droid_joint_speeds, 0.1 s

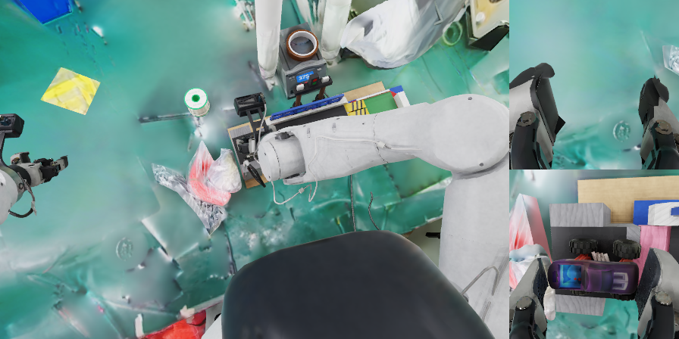R joints 29 -76 -48 -102 81 36 -12, 466 -43 159, 49 16 -85, 7 -99 -15, 80. L joints -57 -18 62 -98 -15 5 -43, 488 421 283, 49 -9 -87, -17 -99 1, 66. Camera 193 25 1044, 21 -5 -98, -25 -97 0

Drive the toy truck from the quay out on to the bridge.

[0.00, 0.00, 0.00, 0.01, 0.00, 0.00, 0.02, 0.38, 0.00, 0.00, 0.00, 0.00, 0.00, 0.00, 0.00, 0.45]
